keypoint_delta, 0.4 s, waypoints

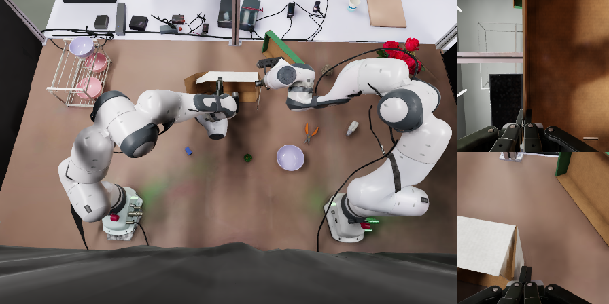R 170 1079 741, -11 86 50, 98 1 19, 0. L -53 1070 756, 3 20 98, 0 98 -20, 4. Camera 1219, -1 95 32, 100 1 0

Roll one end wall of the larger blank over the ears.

R501496495497498503506498505 L499501489495509497495519498
